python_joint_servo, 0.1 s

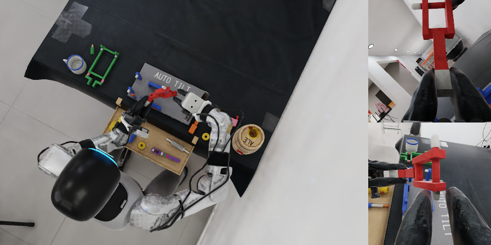R joints -58 -48 36 17 37 6 62, 338 -26 183, 13 93 -35, 98 -6 20, 16. L joints -4 15 -34 3 43 -4 47, 287 57 130, 91 -20 36, 14 -68 -72, 14. Camera 101 -177 1220, 16 9 -98, 49 -87 0
right.servo_j([-1.006, -0.834, 0.636, 0.300, 0.643, 0.103, 1.078])
right.gripper.move(0.016)
left.servo_j([-0.061, 0.270, -0.597, 0.052, 0.753, -0.075, 0.820])
left.gripper.move(0.014)

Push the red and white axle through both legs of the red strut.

right.servo_j([-0.995, -0.841, 0.645, 0.316, 0.628, 0.091, 1.080])
right.gripper.move(0.017)
left.servo_j([-0.053, 0.279, -0.595, 0.033, 0.750, -0.064, 0.796])
left.gripper.move(0.000)
